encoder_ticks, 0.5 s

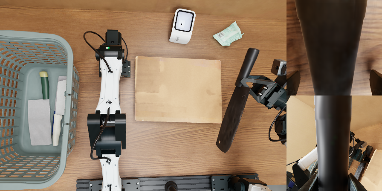R joints -7 87 53 32 -71 56, 393 -142 313, 45 89 -2, 45 -25 -86, 31. L joints 0 142 118 -67 0 0, 474 248 17, -2 0 -100, 2 -100 0, 78. Camera 296 205 851, 9 -9 -99, -1 -100 9
1968,3043,2651,2413,1242,2689,31,2048,3669,3394,1291,2043,2046,78

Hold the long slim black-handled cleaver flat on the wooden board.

1968,3043,2651,2413,1242,2689,0,2048,3670,3396,1289,2043,2046,36
